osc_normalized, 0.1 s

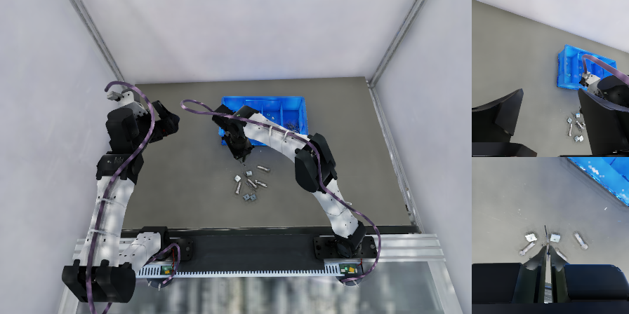R 313 33 81, 16 8 -98, 47 -88 0, 4. L 332 267 300, 92 -14 -37, 2 -92 39, 84. Camera -149 21 952, 47 3 -88, -1 -100 -4

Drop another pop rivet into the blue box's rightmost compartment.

[0.001, -0.010, 0.002, 0.000, 0.000, 0.000, 1.00, 0.000, 0.000, 0.000, 0.000, 0.000, 0.000, -1.00]
